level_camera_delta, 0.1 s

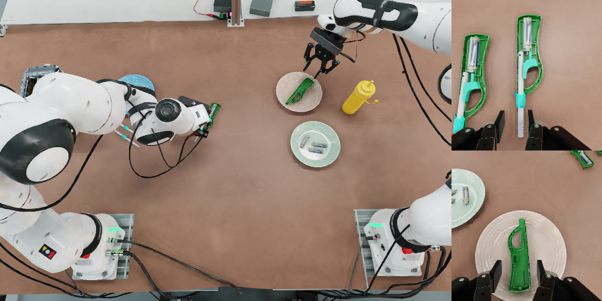R 324 932 650, -36 86 -36, -71 -1 70, 51. L -142 1008 424, 9 97 22, 92 0 -38, 34. Camera 1050, -2 95 32, 100 2 0

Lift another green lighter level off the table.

R500500500500500500501 L510520509500499500499
